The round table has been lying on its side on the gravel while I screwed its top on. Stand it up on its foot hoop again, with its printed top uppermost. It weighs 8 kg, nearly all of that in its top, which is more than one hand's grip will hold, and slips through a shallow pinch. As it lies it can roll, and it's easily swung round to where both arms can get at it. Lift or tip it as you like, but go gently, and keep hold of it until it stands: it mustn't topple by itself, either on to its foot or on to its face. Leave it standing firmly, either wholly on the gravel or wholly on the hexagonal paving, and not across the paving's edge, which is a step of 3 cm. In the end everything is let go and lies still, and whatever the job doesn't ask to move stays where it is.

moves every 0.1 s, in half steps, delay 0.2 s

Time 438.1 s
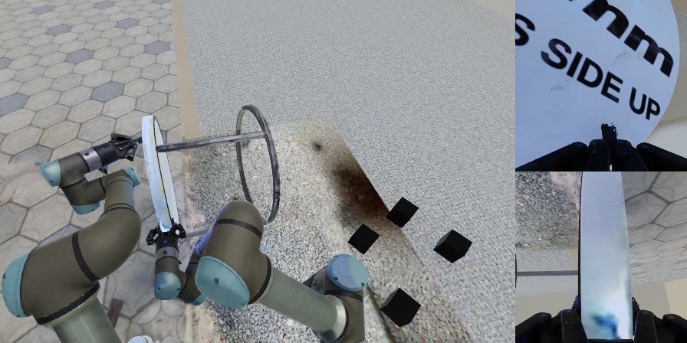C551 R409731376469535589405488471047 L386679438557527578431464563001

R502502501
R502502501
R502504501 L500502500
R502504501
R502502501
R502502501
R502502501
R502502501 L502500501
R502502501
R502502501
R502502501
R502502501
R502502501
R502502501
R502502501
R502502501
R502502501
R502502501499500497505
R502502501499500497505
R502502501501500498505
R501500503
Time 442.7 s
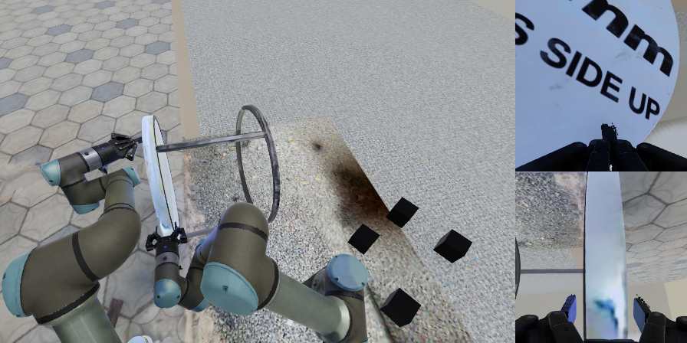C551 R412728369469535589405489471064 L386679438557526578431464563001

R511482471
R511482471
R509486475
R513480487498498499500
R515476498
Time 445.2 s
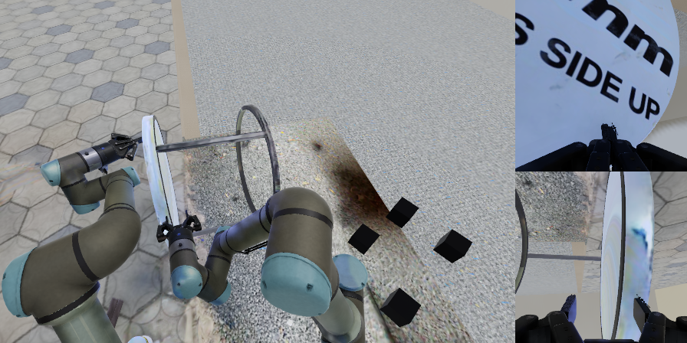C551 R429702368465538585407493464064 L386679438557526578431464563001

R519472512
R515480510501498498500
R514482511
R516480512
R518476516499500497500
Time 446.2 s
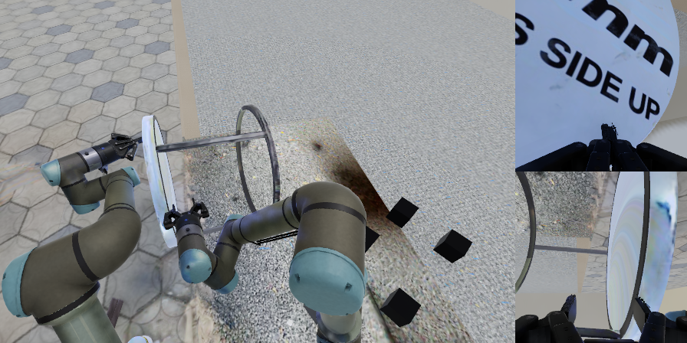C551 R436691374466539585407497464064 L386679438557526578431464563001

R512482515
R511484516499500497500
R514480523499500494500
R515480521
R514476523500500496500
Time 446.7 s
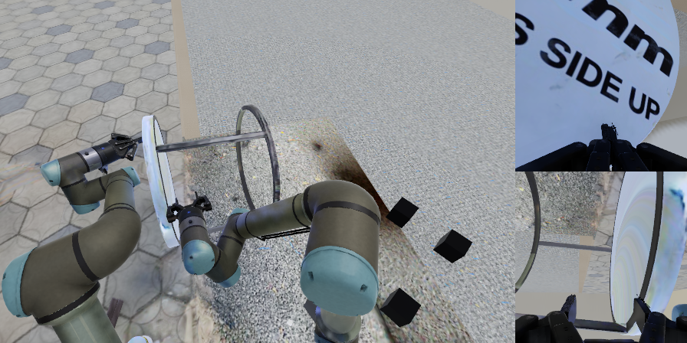C551 R439688378467541585407500464064 L386679438557526578431464563001

R512476522
R514478523499500494500
R511482516
R510484518
R508484521499500497500
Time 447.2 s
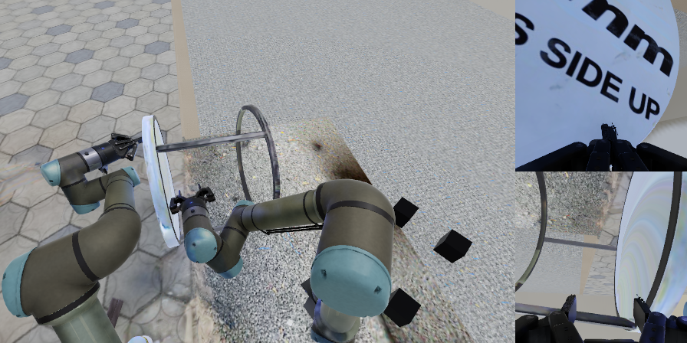C551 R442683383468542585407503464064 L386679438557526578431464563001

R509482527499500494500
R509480527499500494500
R510480525499500494500
R512480526
R510480525499500494500
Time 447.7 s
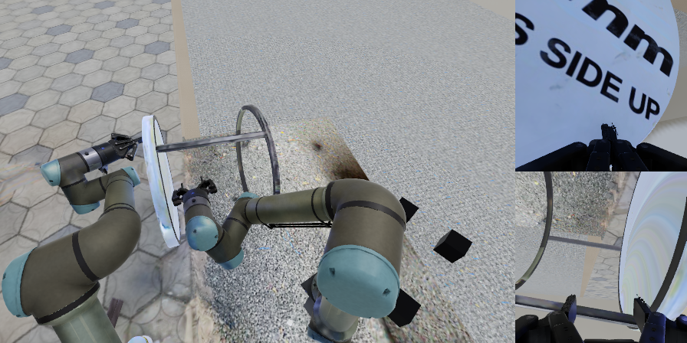C551 R443680388470544584407505464064 L386679438557526578431464563001

R508486521
R506486520498500496500
R508488524498502496500
R511484528496502495500
R510484530497500493500
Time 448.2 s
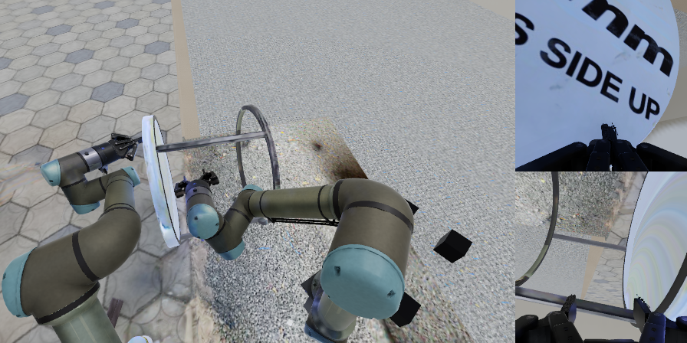C551 R445677394471546584407508464064 L386679438557526578431464563001

R509484527497500493500
R508484529
R509484527498500496500
R508488521
R508488521496500495500
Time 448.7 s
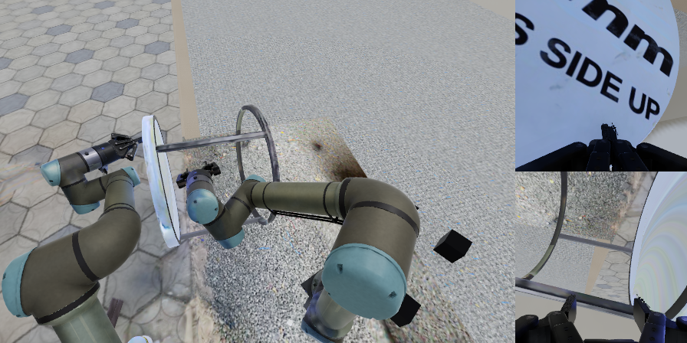C551 R447674401474550583407512464064 L386679438557526578431464563001

R508490524496502495500
R510486530496502495500
R510488530496500495500
R510488530496500495500
R511488531496500495500
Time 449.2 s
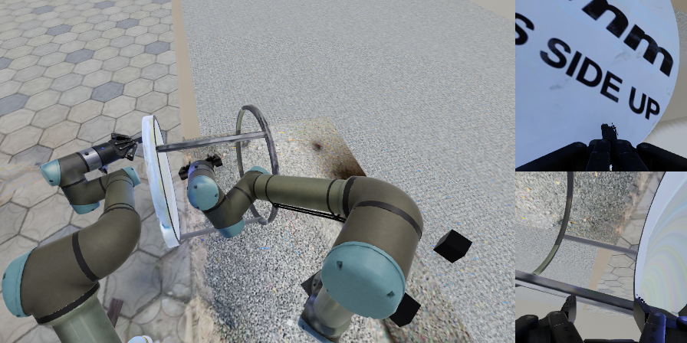C551 R449672407477553581408514464064 L386679438557526578431464563001

R511488528496500495500
R508490521
R508490521496500495500
R511492524495500497500
R512490529493500496500
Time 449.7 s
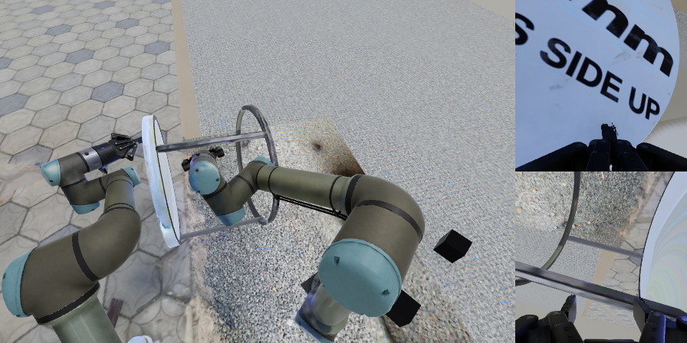C551 R451670412478556580408516464064 L386679438557526578431464563001

R512490529495500497500
R512488529496500495500
R512490529496500495500
R512490529493500496500
R509492523495500497500
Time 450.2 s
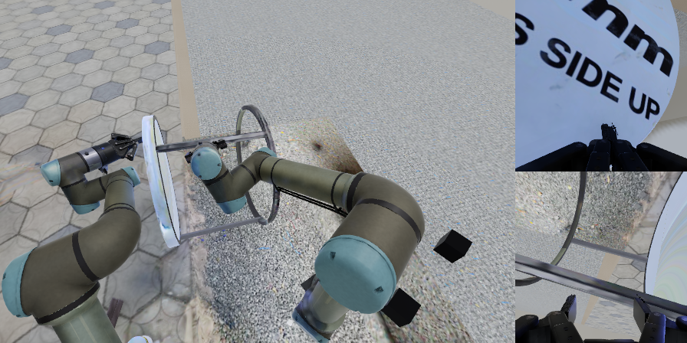C551 R454668419481561577409518463064 L386679438557526578431464563001

R511494521495500497500
R512494522495500497500
R515492528493500496500
R515492528493500496500
R515492528493500496500
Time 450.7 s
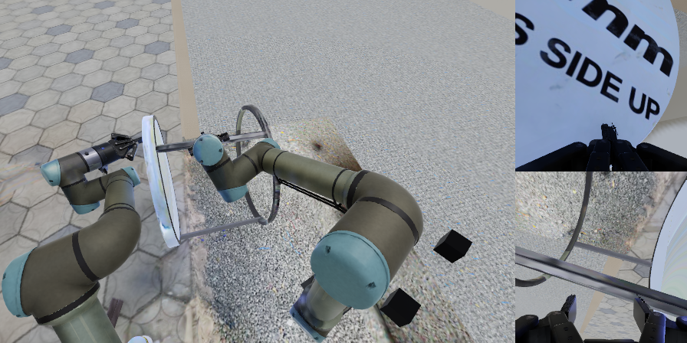C551 R456668424483565574409519462064 L386679438557526578431464563001

R515494528492500497500
R515496528492500497500
R511496521495500497500
R512498519495500497500
R515498521492500497500
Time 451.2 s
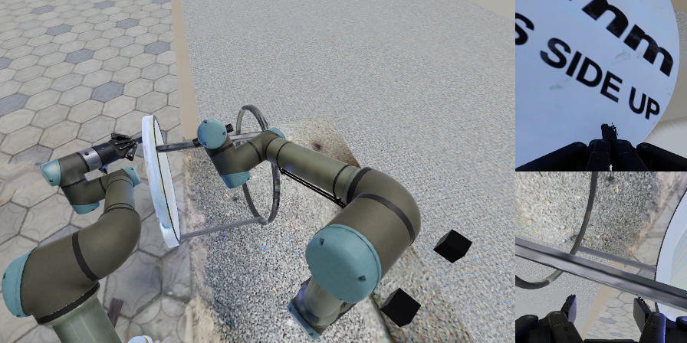C551 R459666431484569571410519461064 L386679438557526578431464563001

R518498528489500498500
R518496528490500496500
R516496527492500497500
R519496526492500497500
R519496526491500499500
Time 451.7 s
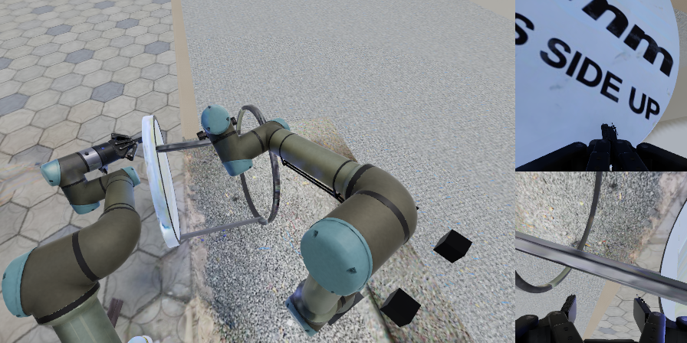C551 R463666436486574566410519460064 L386679438557526578431464563001

R513498520494500498500
R514498519493500500500
R516500520491500499500
R522498526489500498500
R520498524489500498500
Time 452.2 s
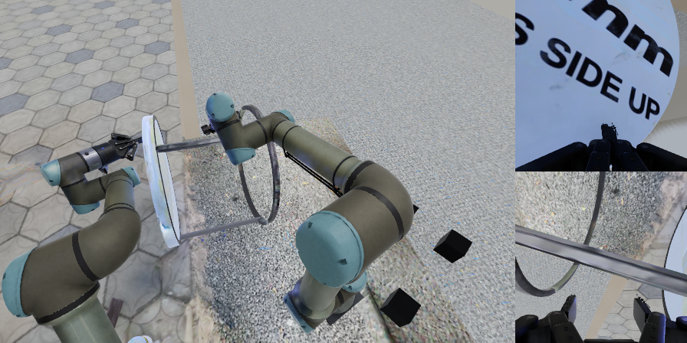C551 R467665442487578561410517459064 L386679438557526578431464563001

R523498524491500499500
R523498524490500501500
R523500524490500501500
R514500519491500499500
R515500517491500499500
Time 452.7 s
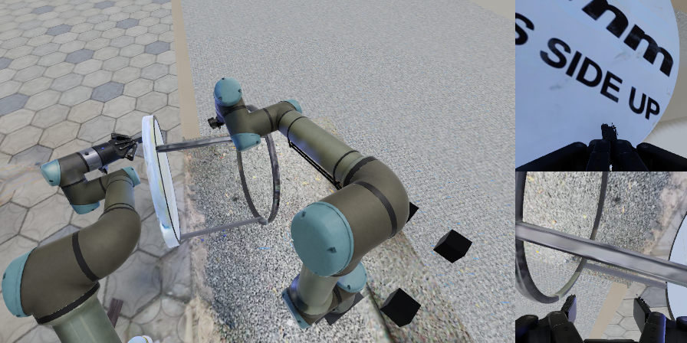C551 R472665447487582555410514458064 L386679438557526578431464563001

R517498518490500501500
R527498522489500502500
R525500520489500502500
R525500520489500502500
R522500521489500502500
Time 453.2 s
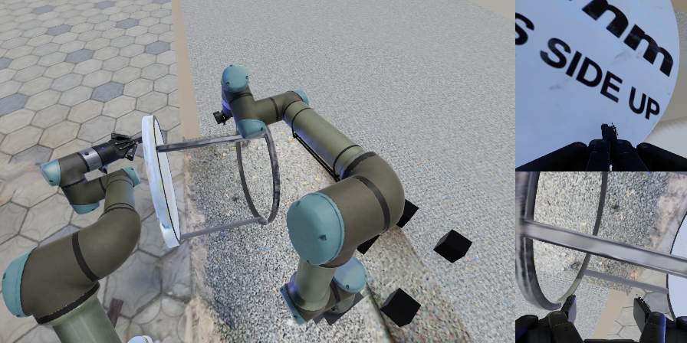C551 R477665452486587548410509457064 L386679438557526578431464563001

R524500522489500502500
R516500515492500502500
R518500513492500502500
R520500513489502502500
R526500519488502504500
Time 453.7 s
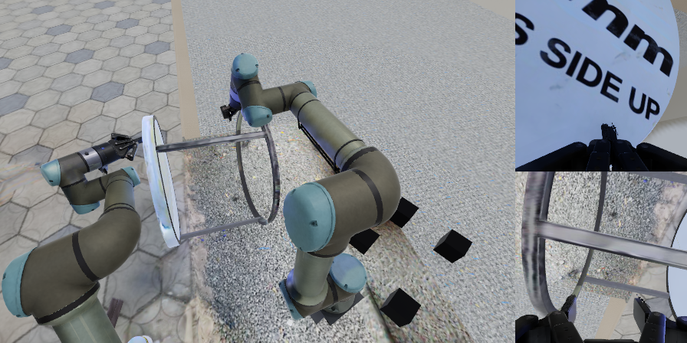C551 R480665455485589542410505456064 L386679438557526578431464563001

R526498519488502504500
R526500519488500504500
R526498519487500506500
R520500513491500504500
R520500513490502505500
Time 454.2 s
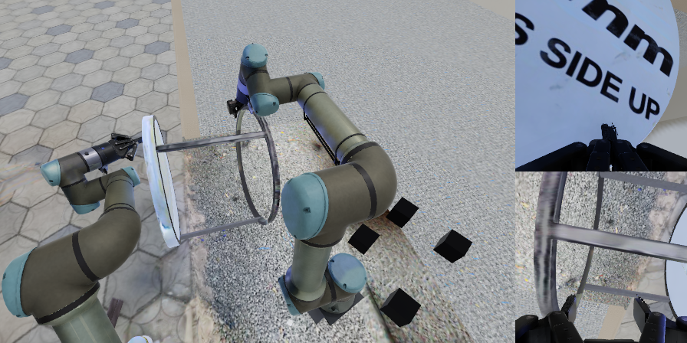C551 R487665460482593533410498457064 L386679438557526578431464563001

R522502514490502505500
R527500517487502509500
R525500516487502509500
R527500517487502509500
R522500514489502507500
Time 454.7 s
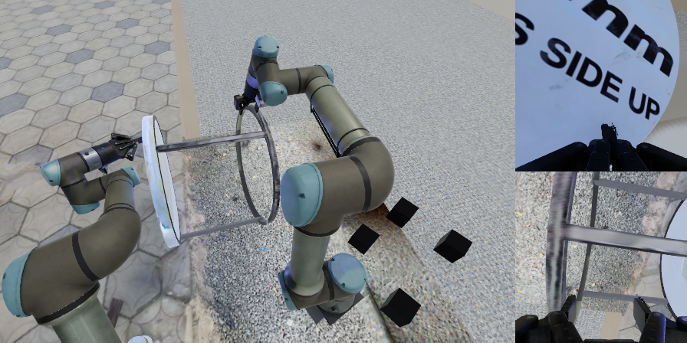C551 R492665464477594524410488459064 L386679438557526578431464563001

R523500512489502507500
R523500512487504509500
R527502517488504511500
R525502516488504511500
R524502515489502510500
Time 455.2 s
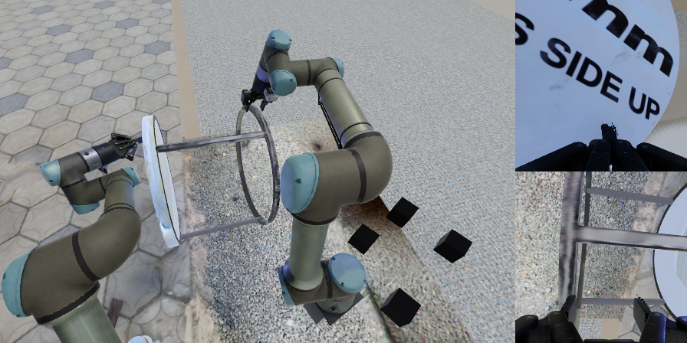C551 R497665466472594517410480462064 L386679438557526578431464563001

R522504514489504510500
R519506512489504510500
R517508511491504511500
R514506511492502509500
R512506510493502507500
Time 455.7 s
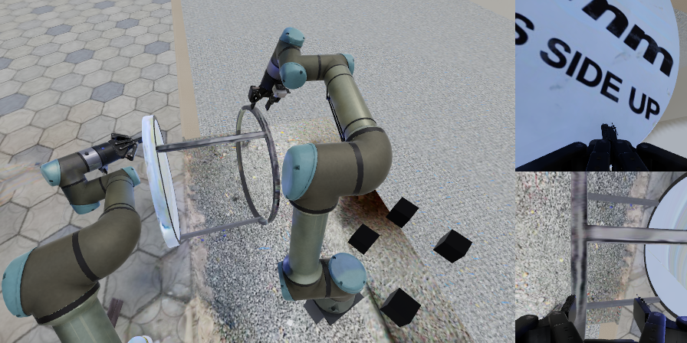C551 R502666470464593510411468467064 L386679438557526578431464563001

R508504505495502504500
R505506503495502504500
R502508504
R502512504495502504500
R502510504
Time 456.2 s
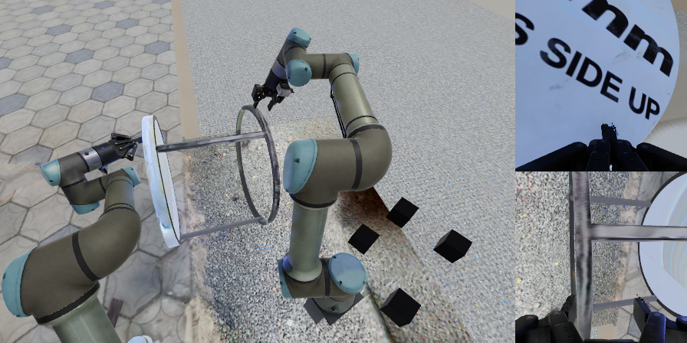C551 R504667471461592507412464470064 L386679438557526578431464563001

R502510504497502505500
R502510501
R502510501497502505500
R502510501
R502508501
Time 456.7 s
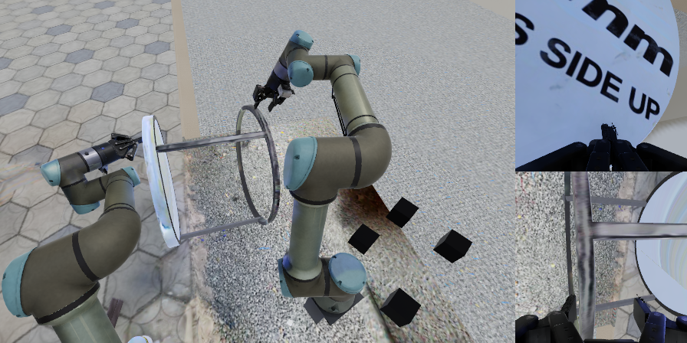C551 R504669472458591505412461471064 L386679438557526578431464563001

R500508500
R498506499
R498508499
R497508498497500501500
R496508500
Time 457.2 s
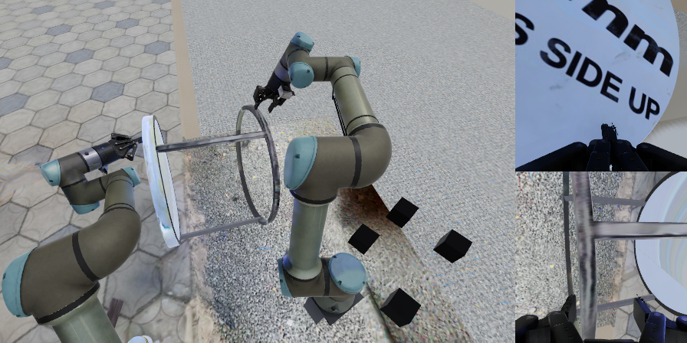C551 R505670473457590505413460472064 L386679438557526578431464563001

R496506500
R497504501
R498504499
R497506498
R497508498
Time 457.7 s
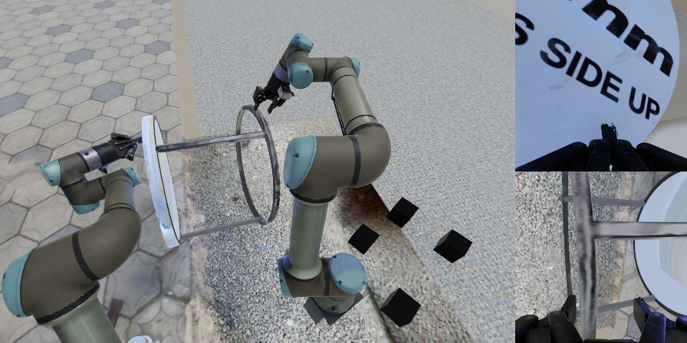C551 R504671473457590504413460472064 L386679438557526578431464563001

R497506498
R497504498
R497504498
hold
hold
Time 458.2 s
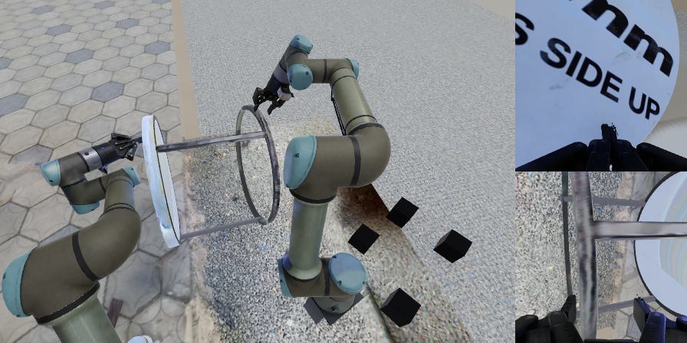C551 R504673473457590504413460472064 L386679438557526578431464563001

hold
R503504499
R507506500
R513512501
R517516503
R514522504
R508524505
R505524503
R502522504
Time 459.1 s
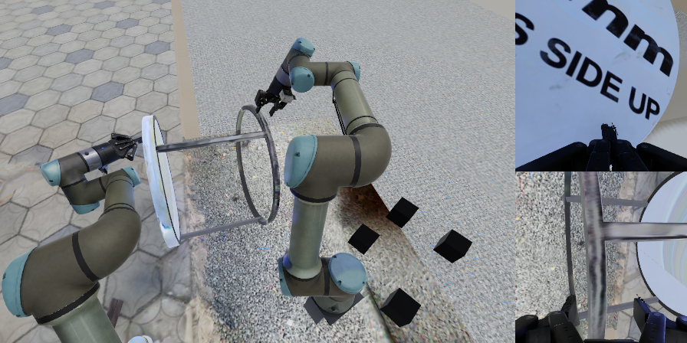C551 R506676473457590504413460472064 L386679438557526578431464563001

R499522502
R496522502
R494518501
R494516501
R494514498
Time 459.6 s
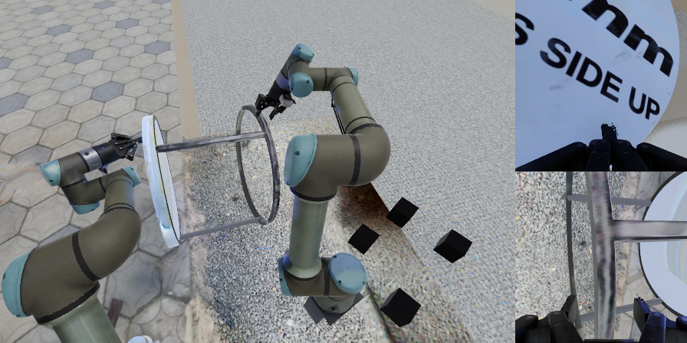C551 R506681474457590504413460472064 L386679438557526578431464563001

R494514498
R496512500
R496510500
R496508500
R496508500
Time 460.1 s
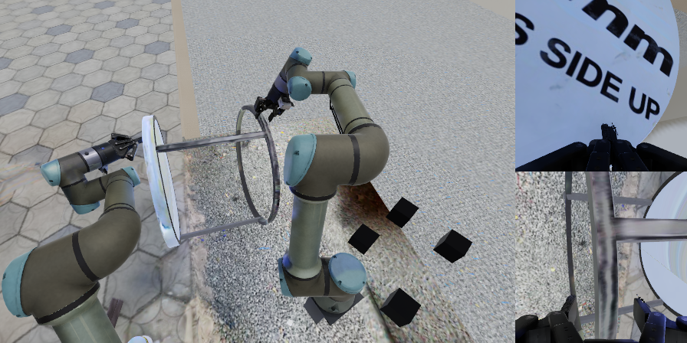C551 R505684474457590504413460472064 L386679438557526578431464563001

R497508501
R497508501
R497508501
R497506501
R498506499
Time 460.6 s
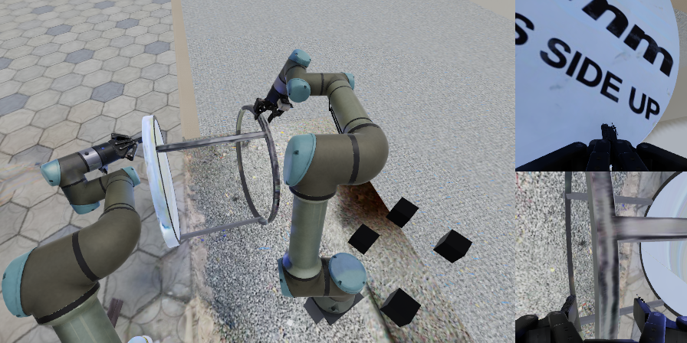C551 R504685474457590504413460472064 L386679438557526578431464563001

R498504499
R498506499
R496506500
R496506500
R497506501
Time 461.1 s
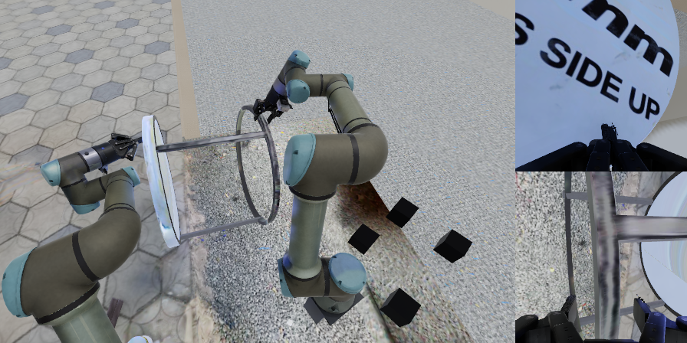C551 R504686474457590504413460472064 L386679438557526578431464563001

R500506500
R498506499
R498506499
R497504501
hold
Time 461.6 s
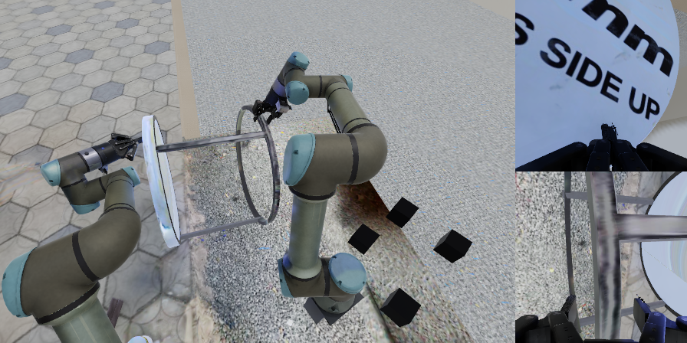C551 R503688474457590504413460472064 L386679438557526578431464563001

hold
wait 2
R500500500500498500493
R500500500500498500493
R500500500500498500493
hold
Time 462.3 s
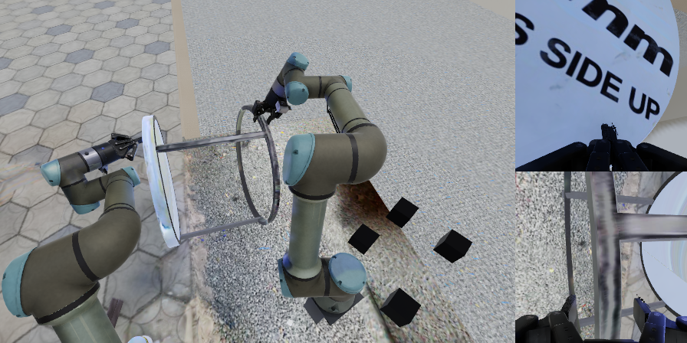C551 R503688474457590504413460472057 L386679438557526578431464563001

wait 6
R500500500500500500494
R500500500500500500494
R500500500500500500495
hold
hold
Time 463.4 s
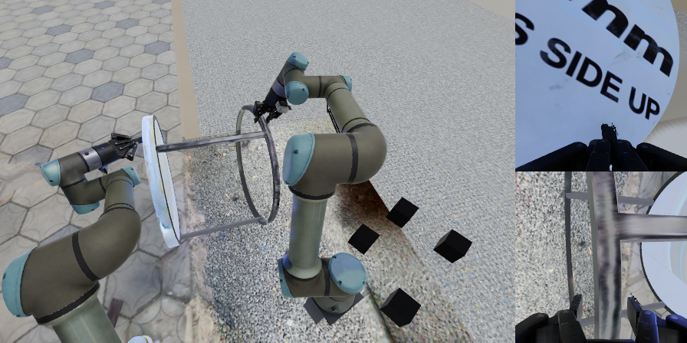C551 R503688474457590504413460472051 L386679438557526578431464563001

hold
hold
hold
hold
hold
R500500500500500500496
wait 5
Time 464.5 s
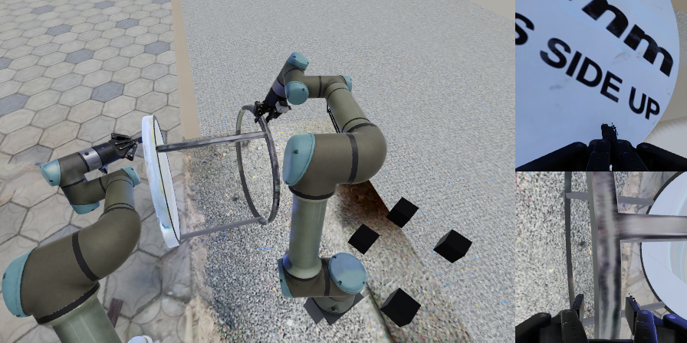C551 R503688474457590504413460471047 L386679438557526578431464563001

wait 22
R501500498500500500495
R503500499500500500495
R503500499500500500495
hold
R500500500
R502502501
hold
hold
R503502499
hold
hold
hold
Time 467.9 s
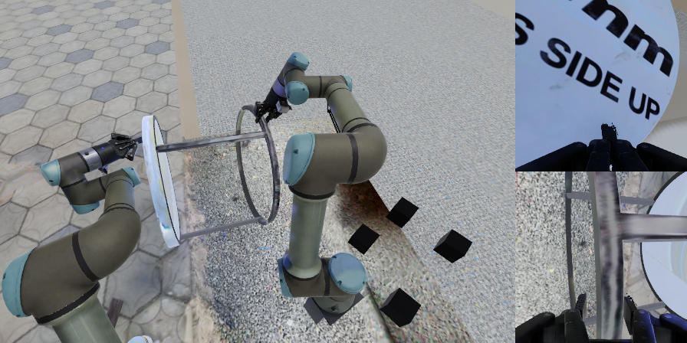C551 R504688474457590504413460472042 L386679438557526578431464563001

hold
hold
R502500501
hold
hold
hold
R502500501
hold
hold
R502502501
R503502502
hold
R500500500
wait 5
R502502501 L503500499
hold
hold
R503502499
R504502500
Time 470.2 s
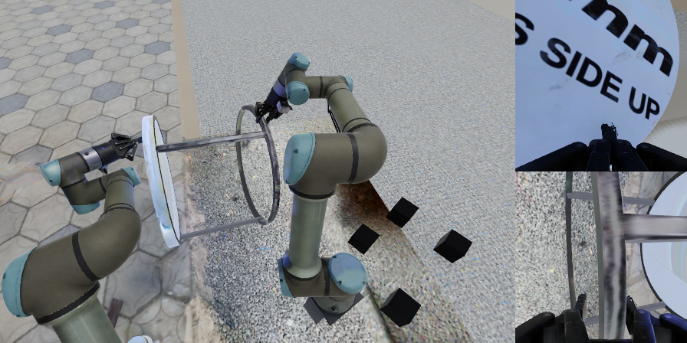C551 R504689474457590504413460471042 L386679438557526578431464563001

R504502500
R504502500
R504504500 L504500500
R506504502 L504500500
R506504502 L504500500
R506504502 L504500500
R506504502 L504500500
R506504502 L504500500
R506504502 L504500500
R506504502 L504500500
R506504502 L504500500
R506504502 L504500500
R506504502 L504500500
R506504502 L504500500
R506504502 L504500500
R507506500 L506498499
R507506500 L506498499
R507506500 L506498499
R508506503 L504498500
R508506503 L504498500
R509508501 L504498500
R509508501 L504498500
R509508501 L504498500
R509508501 L504498500
R509508501 L504498500
R509508501 L504498500
R509508501 L504498500
R509508501 L504498500
R509508501 L504498500
R509508501 L506498502
R509506501 L506498502
R509506501 L507496500
R511508502 L507496500
R511508502 L507496500
R511508502 L509496501
R511506502 L509496501
R511506502 L509496501
R512506503 L509496501
R512508503 L509494501
R512508503 L511494502
R512508503 L511494502
R512506503 L511494502
R512506503 L511494502
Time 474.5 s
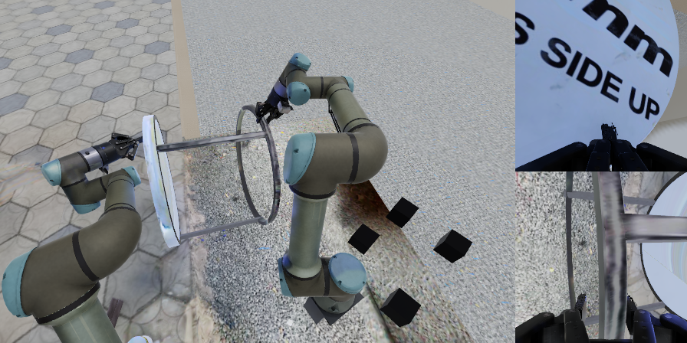C551 R505689475456590504413459471043 L387679438556527578431464562001

R512508503 L511494502
R512508503 L511494502
R514508504499500502500 L512492500501500503500
R514506504 L512492500
R514506504 L513492501
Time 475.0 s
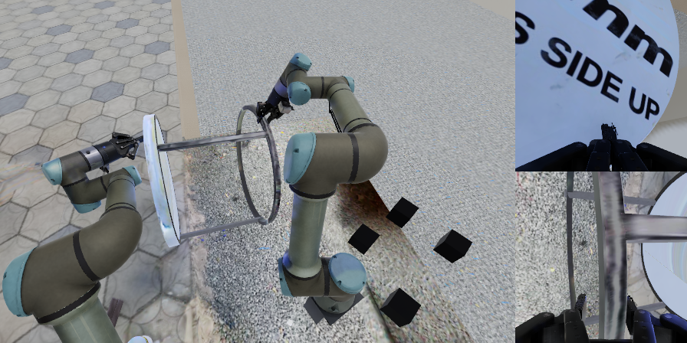C551 R505689475456590504414459471043 L388678439556527578430464562001

R512506503 L511494502
R512506503 L511494502
R512506503 L511494502
R512506503 L511494502
R512506503 L511494502
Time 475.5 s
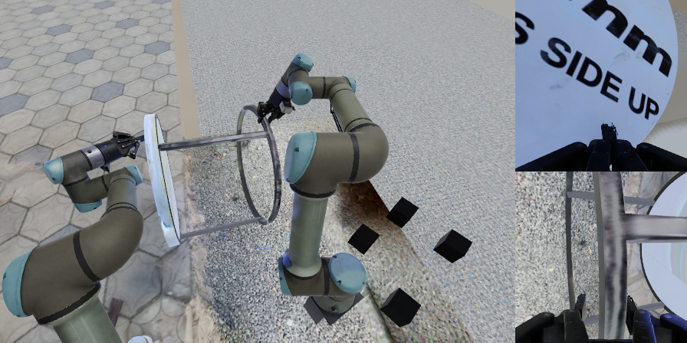C551 R506689475455589504414458471043 L389677439556527579431463562001

R512506503 L511494502
R514506504 L512494500
R512506503 L512494500
R512506503 L512494500
R511506505 L509494501
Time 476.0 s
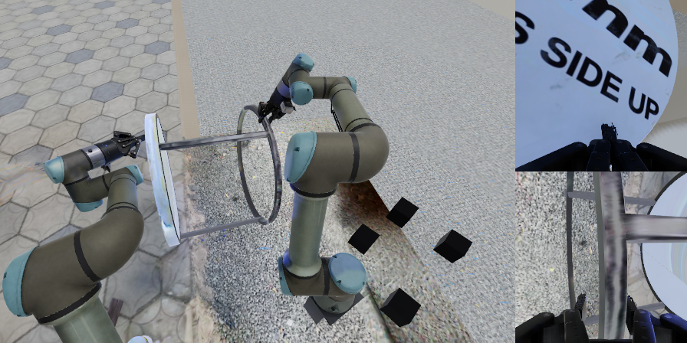C551 R507689475455589504414458471043 L390677439556527578431463562001

R512506503 L511494502
R512506503 L511494502
R512506503 L511494502
R512506503 L509494501
R511506502 L509494501
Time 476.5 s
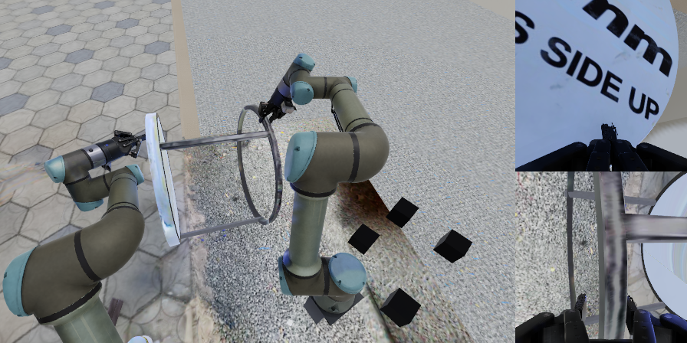C551 R508689476455589504414458471043 L390676439556527578431463562001

R511506502 L509494501
R510506504 L509494501
R510506504 L507496500
R508506503 L507496500
R509506501 L507496500
R509506501 L507496500
R509506501 L507496500
R509506501 L507496500
R509506501 L507496500
R509506501 L507496500
R511506502 L507496500
R511506502 L509494501
R511506502 L509494501
R512506503 L509494501499502502500
R512506503 L510494499
R514506504497502501500 L512494500
R514506504 L512494500
R514508504 L512494503
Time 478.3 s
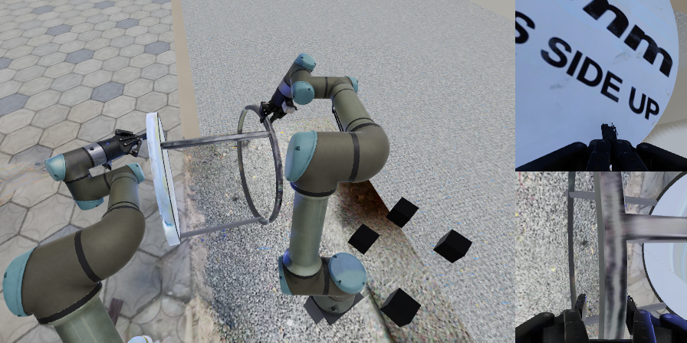C551 R509689476455589503414458471043 L391676440556528578431463562001

R514506504 L511494502
R514506504 L512492503
R516506505 L513492501
R516506505 L513492501
R514506504 L512492500
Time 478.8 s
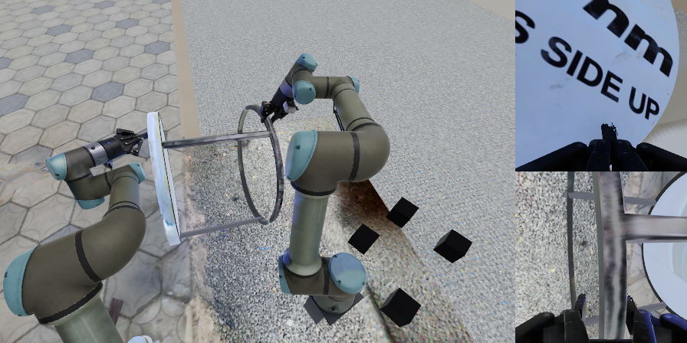C551 R510690476454589503414457471043 L392675440556528578431463562001

R514506504 L511492502
R514506504 L512492503
R516506505 L513492501501502503500
R516506505500500500500 L513492501
R514506504 L513492501
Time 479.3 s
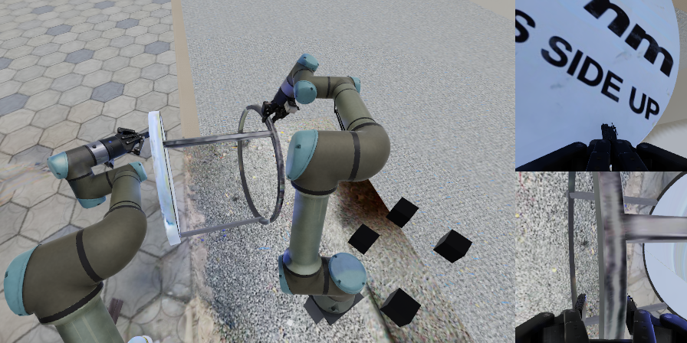C551 R511690477454589503414457471043 L394674441555529578431463562001

R514506504 L512492503
R514506504 L511494502
R514506504 L512492503
R514506504497502501500 L512492503
R514506504 L513492501
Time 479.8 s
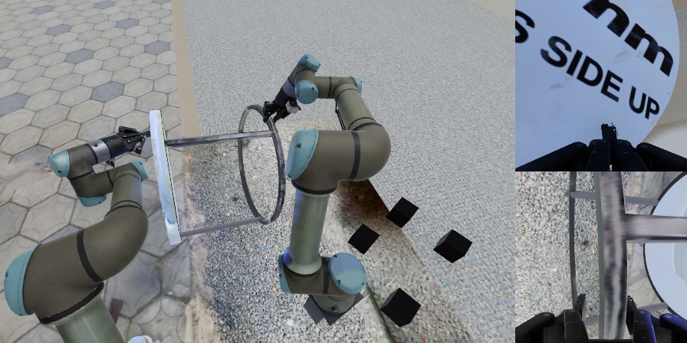C551 R512690477454589503415457471043 L395673441555529578432462563001

R514506504 L513492501
R514506504 L512492500
R512506503 L511494502
R512506503 L509494501
R512504503 L509494501
